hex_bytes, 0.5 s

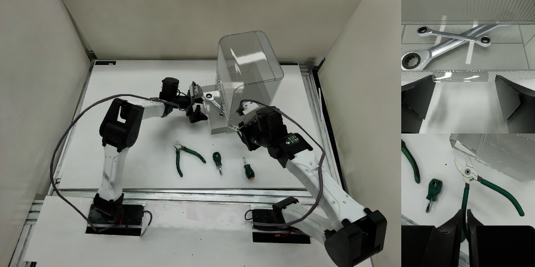R 151 743 380, -39 71 59, 83 0 56, 6. L 7 866 595, 94 32 14, 16 -2 -99, 87. Camera 913, -1 88 47, 100 1 0

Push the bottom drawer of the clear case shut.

800800800800800800FFF8A4800A067FB7FC80D000
